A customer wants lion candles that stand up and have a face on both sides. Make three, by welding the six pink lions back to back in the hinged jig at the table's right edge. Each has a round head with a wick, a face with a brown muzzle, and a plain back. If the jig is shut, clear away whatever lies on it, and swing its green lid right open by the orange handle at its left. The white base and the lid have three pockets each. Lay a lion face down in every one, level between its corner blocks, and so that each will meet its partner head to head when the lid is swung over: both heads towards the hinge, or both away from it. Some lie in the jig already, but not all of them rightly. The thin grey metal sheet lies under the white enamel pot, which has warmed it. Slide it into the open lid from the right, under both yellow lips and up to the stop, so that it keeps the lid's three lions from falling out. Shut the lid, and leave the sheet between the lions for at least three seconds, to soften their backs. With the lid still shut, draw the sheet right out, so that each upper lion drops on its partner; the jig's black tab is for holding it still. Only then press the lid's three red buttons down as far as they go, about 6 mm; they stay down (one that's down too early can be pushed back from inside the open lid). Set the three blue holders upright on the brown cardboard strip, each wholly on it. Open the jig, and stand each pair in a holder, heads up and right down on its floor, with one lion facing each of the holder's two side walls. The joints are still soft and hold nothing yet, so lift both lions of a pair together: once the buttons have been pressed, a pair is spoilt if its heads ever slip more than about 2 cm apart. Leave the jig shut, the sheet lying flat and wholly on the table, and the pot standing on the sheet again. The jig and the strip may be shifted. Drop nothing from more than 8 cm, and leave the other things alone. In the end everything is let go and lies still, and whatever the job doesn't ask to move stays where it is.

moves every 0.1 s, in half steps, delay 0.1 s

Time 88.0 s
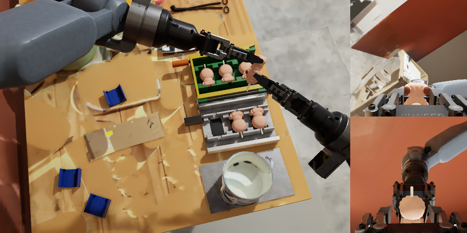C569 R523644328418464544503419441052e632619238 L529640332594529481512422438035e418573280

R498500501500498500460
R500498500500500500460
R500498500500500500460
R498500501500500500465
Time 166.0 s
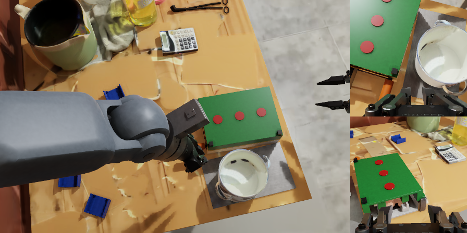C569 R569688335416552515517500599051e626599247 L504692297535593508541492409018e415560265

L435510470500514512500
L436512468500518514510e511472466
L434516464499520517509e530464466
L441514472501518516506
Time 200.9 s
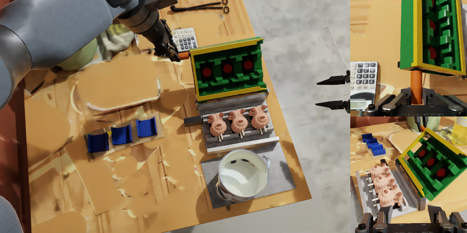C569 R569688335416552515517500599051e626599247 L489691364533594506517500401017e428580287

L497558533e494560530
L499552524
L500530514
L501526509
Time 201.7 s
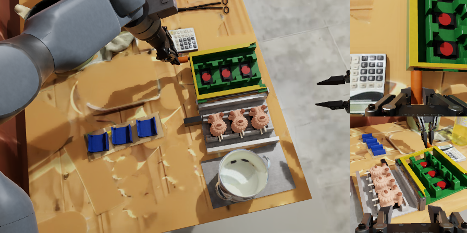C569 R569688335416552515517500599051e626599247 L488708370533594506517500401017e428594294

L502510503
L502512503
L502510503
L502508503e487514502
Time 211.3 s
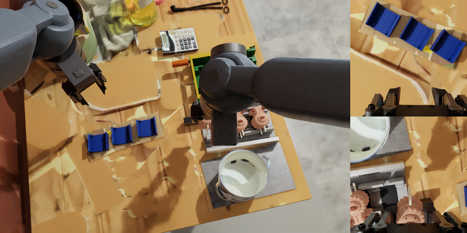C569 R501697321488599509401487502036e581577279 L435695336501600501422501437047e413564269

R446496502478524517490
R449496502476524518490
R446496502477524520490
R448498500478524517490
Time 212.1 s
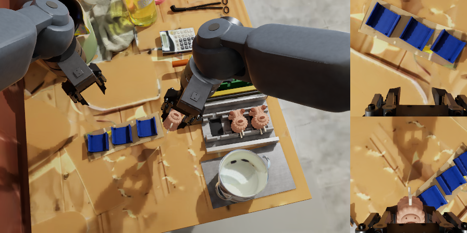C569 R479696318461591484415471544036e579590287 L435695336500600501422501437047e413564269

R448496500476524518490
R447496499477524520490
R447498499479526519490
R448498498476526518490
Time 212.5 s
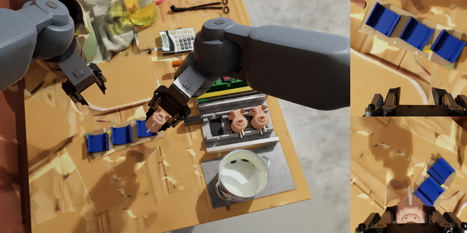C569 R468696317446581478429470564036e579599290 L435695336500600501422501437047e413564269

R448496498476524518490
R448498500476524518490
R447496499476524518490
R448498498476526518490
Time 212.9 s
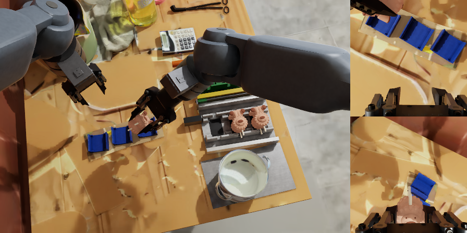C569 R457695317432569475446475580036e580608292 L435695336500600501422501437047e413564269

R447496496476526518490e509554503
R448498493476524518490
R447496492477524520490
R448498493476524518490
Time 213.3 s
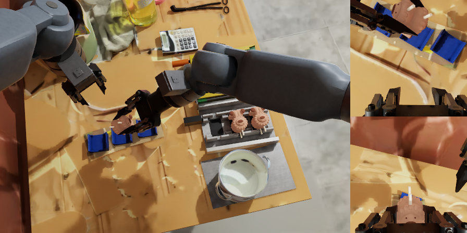C569 R447694316420556478463483591036e581617293 L435695336500600501422501437047e413564269

R452500493476524518490
R455502493476524518490
R454514487481516519490
R456520491488510518490
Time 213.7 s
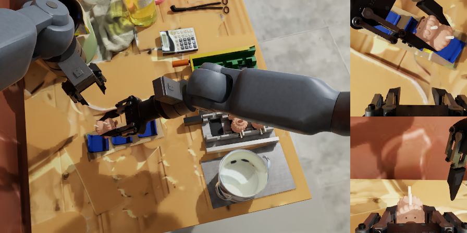C569 R436695316410540486482496598036e580628293 L435695336500600501422501437047e413564269

R460522493491506515490
R471512500495504510490e476514506
R482514502495502508490e477502508
R487516502500500507490
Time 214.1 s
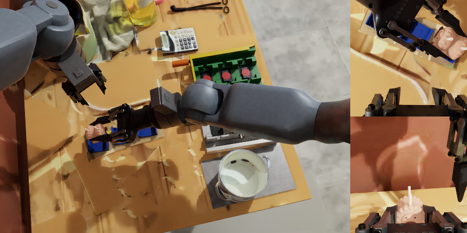C569 R429698314406531486485500599036e576635294 L435695336500600501422501437047e413564269

R491520501
R491520497499500503490
R490514499499500506490
R492514498499500506490e480494506
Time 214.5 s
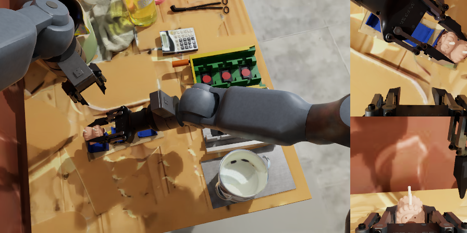C569 R427701314405528486486499599036e573637294 L435695336500600501422501437047e413564269

R492514498501500504490e478488507
R494512502
R498506504
hold
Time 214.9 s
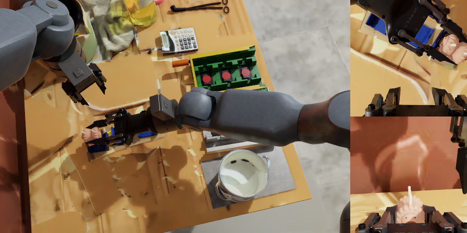C569 R426703314404526486486499599036e571637295 L435695336500600501422501437047e413564269

hold
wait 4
R501504497498500501490
R502508496
R502512496
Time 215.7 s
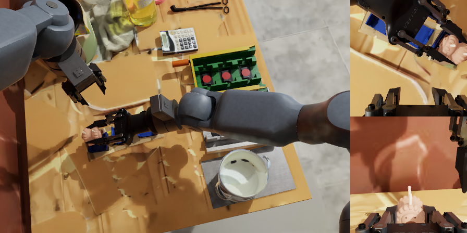C569 R426704314404525486486500599036e570637295 L435695336500600501422501437047e413564269

R502512496498500501490
R501508497e492492503
R501504497e492488505
hold
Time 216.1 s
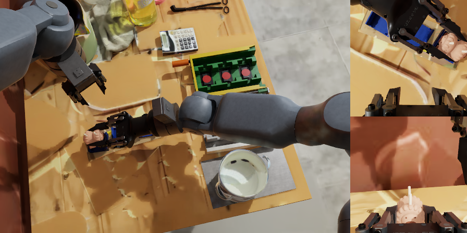C569 R426706313404524486486501599036e570638295 L435695336500600501422501437047e413564269

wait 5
R502504499
R502508499
R502512499
R501514497
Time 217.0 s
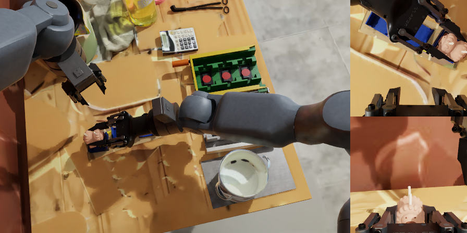C569 R427706314404524486486500599036e569637295 L435695336500600501422501437047e413564269

R498512497e488492503
R498512497e486490504
R500508500
R501504502
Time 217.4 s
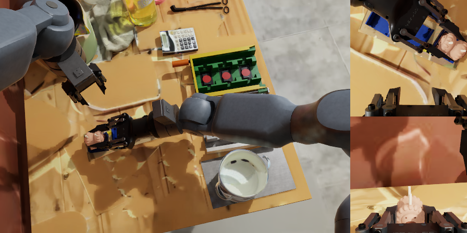C569 R426708313404524486486500599036e567637296 L435695336500600501422501437047e413564269

R500502500499500498514
R499502498499500498513
R501502497502500499511
hold
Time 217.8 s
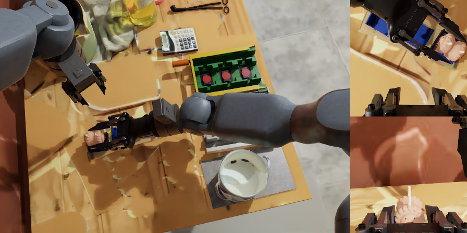C569 R426708314404525487487500599047e567636296 L435695336500600501422501437047e413564269

R499500496
hold
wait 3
R524488501
R548476504
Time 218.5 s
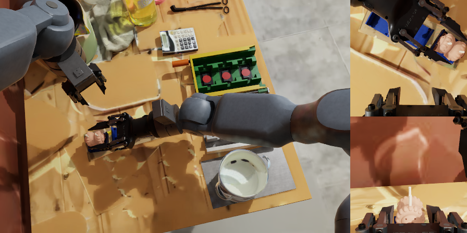C569 R427707313404525486486500599047e570634295 L435695336500600501422501437047e413564269

R575454513500500493500
R585436509500498486500
R585426509506496477500
R581434504509496470500
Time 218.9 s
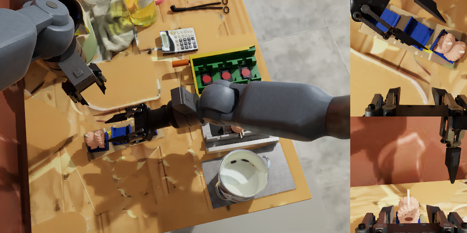C569 R442699316407533486486500599047e580624293 L435695336500600501422501437047e413564269

R564458499515486476500
R551482498521476481500
R550504501524474482500
R550502508524476482500
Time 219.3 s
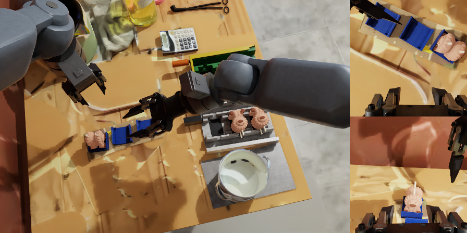C569 R457692316417552480471489595047e585606289 L435695336500600501422501437047e413564269

R552504507524476482500
R554504506524474482500
R554506506524474482500
R552506507524474482500
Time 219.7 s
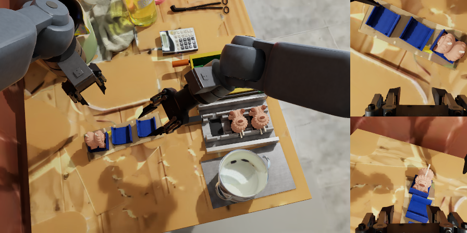C569 R468693316429566476451478585047e585598287 L435695336500600501422501437047e413564269

R554506506524474482500
R554506506525476484500e504472488
R554506503524476482500e507474486
R554504498522474483500
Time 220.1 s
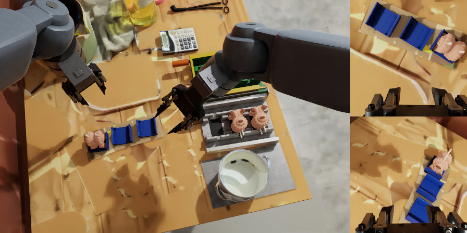C569 R478695318441578477436472571047e584592285 L435695336500600501422501437047e413564269

R553502501524474482500
R556506502524474482500
R555504500522474483500
R555506500522476483500
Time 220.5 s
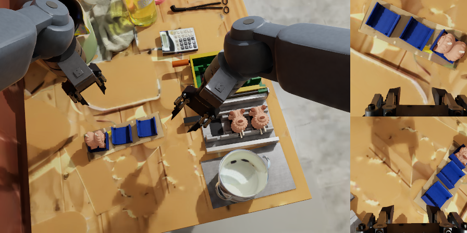C569 R491696318458589483418471549047e585585282 L435695336500600501422501437047e413564269

R555506500524474482500
R554506498522474483500
R552504500522474483500
R554506498522474483500
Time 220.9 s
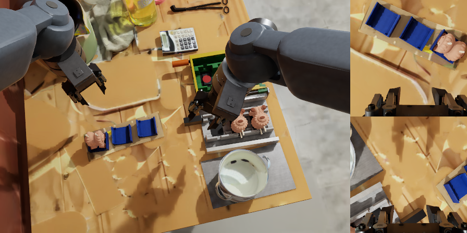C569 R501698319471595492408475530047e586580278 L435695336500600501422501437047e413564269

R553506497522474483500
R553506497522476483500
R553506497522476483500
R550506496521476484500
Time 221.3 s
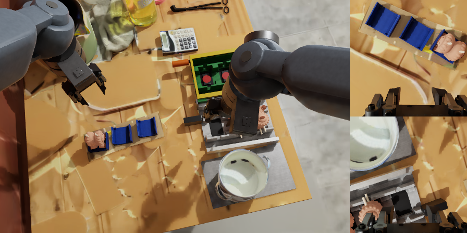C569 R513699321486599507401485505047e588575274 L435695336500600501422501437047e413564269

R530504495512486490500
R523504495511488491500
R529504500513486491500
R527504497510488493500
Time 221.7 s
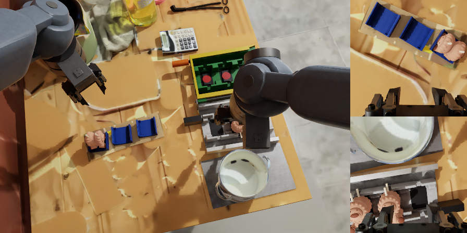C569 R519699321492598515400492494047e589573271 L435695336500600501422501437047e413564269

R522504497507492493500
R513502498506494494500
R513502498505494497500
R516502499507494496500e513504494
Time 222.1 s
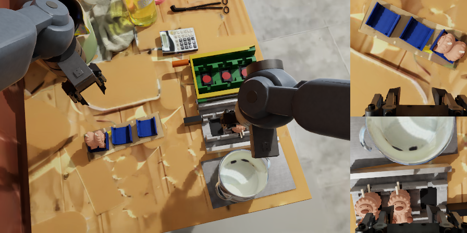C569 R523700321495598521401498487047e591572269 L435695336500600501422501437047e413564269

R516502499507494496500
R515502497504494495500
R511502498
R504500499
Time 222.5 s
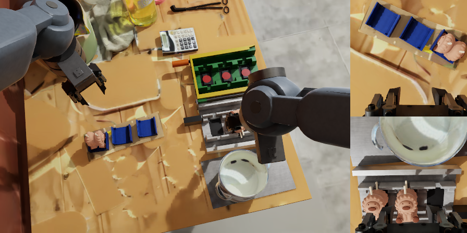C569 R526700321497597524401501483047e593572268 L435695336500600501422501437047e413564269

hold
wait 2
R501520504502498499500
R501540509
R500550507
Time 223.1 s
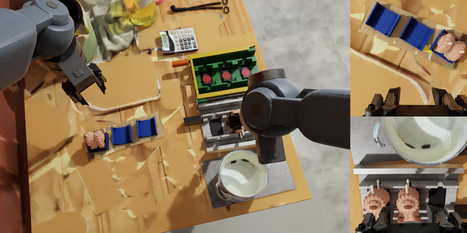C569 R526704322497597525402501482047e592574270 L435695336500600501422501437047e413564269

R499544510
R499540510
R499540510
R498538508
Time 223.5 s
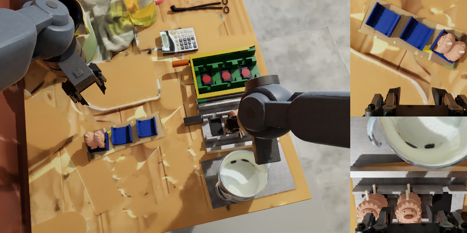C569 R526712324497597525402501482047e590579275 L435695336500600501422501437047e413564269

R498536508
R501522504
R501508502
R498502501500500500460
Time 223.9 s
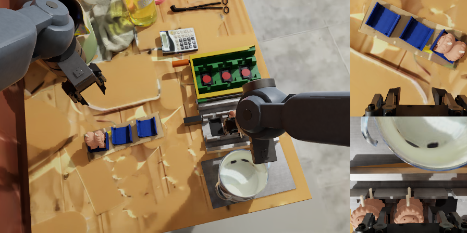C569 R526716325497597525402502483047e589581278 L435695336500600501422501437047e413564269

R498502501500500500460
R498502501501500502464
R500502500501500502465
R500502500500500500465
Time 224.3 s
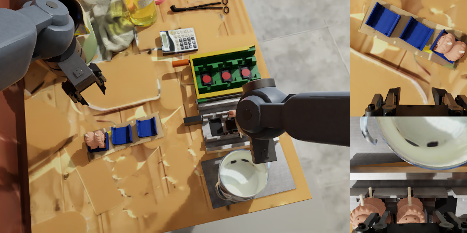C569 R526716325497597525402501482036e589581277 L435695336500600501422501437047e413564269

R500502500500500500465
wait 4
R500482500
R500464500
R498434501
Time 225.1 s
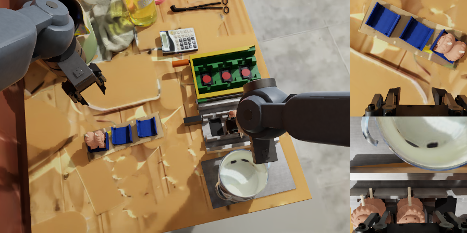C569 R526713325497597525402501483036e589579275 L435695336500600501422501437047e413564269

R496414501
R481422503496506505490
R468442502489512509490
R460466505484518513490
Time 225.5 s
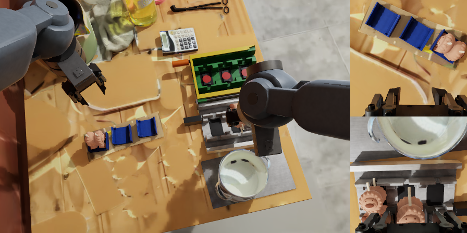C569 R524701323495598521401498486036e591574271 L435695336500600501422501437047e413564269

R454480506479522516490
R451492506478524517490
R449494507478524517490
R447494503478524517490
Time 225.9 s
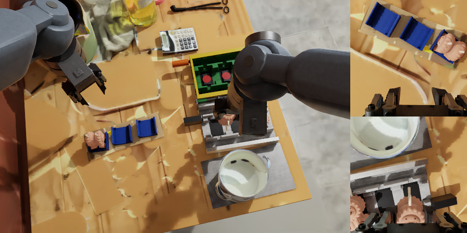C569 R513698323485599505401485506036e588575274 L435695336500600501422501437047e413564269

R447494503478524517490
R449496502478524517490e496532524
R449496502479524519490e501536523
R446496502477526520490
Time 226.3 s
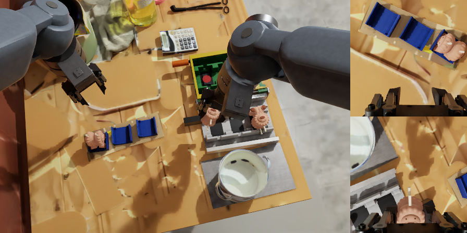C569 R502697322472596492407475527036e585580279 L435695336500600501422501437047e413564269

R449494502476526518490
R447494503476524518490
R446496502478524517490
R448496500478524517490
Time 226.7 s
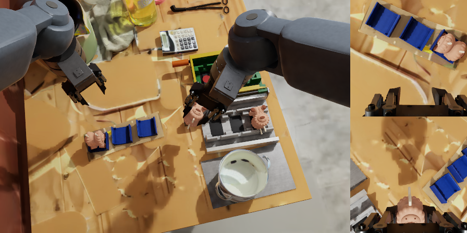C569 R491696321457589482418470549036e585587283 L435695336500600501422501437047e413564269

R447496499476524518490
R448496500476524518490
R447496499476524518490
R447494499476524518490
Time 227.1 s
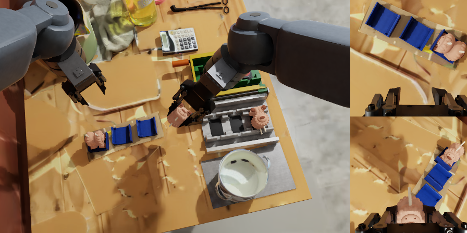C569 R482696321444580476430471566036e585593286 L435695336500600501422501437047e413564269

R447496499476524518490
R447496499477524520490
R447494499477524520490
R447494499476524518490
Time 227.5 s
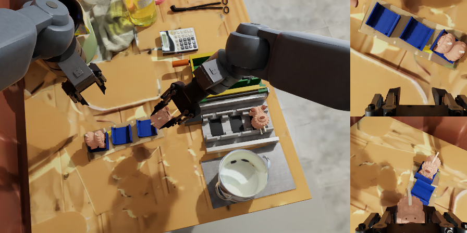C569 R470695320429565474449477583036e585602288 L435695336500600501422501437047e413564269

R447494499476524518490
R448494498476524518490
R448494498476524518490
R452496496476524518490
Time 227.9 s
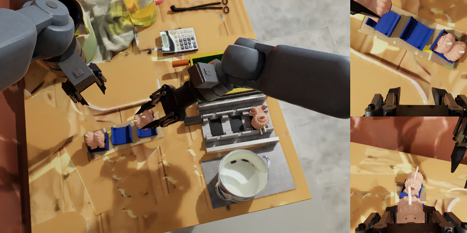C569 R459694320417551478468487594036e586610290 L435695336500600501422501437047e413564269

R453500494476524518490e511556502
R453512494481516519490e501564504
R454518492487510520490
R460518497491508515490
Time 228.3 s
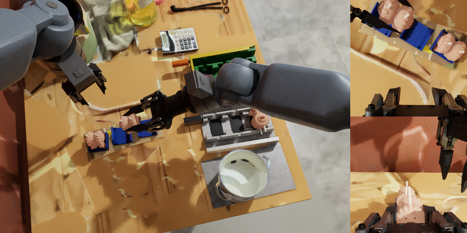C569 R450697319409537484481497598036e586621291 L435695336500600501422501437047e413564269

R473510499493504512490
R479508501497502509490
R484510501498502508490
R486510500500500507490
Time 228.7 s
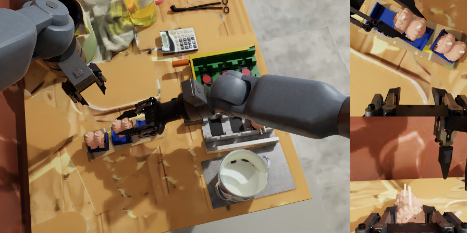C569 R446700318406530484483500599036e583627292 L435695336500600501422501437047e413564269

R487508502499500506490e483506506
R488508503499500506490e481502508
R490510499
R491510501501500504490
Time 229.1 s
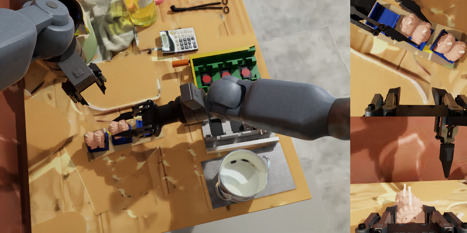C569 R443702318405527484483499599036e580630293 L435695336500600501422501437047e413564269

R493508500
R496504501
hold
hold
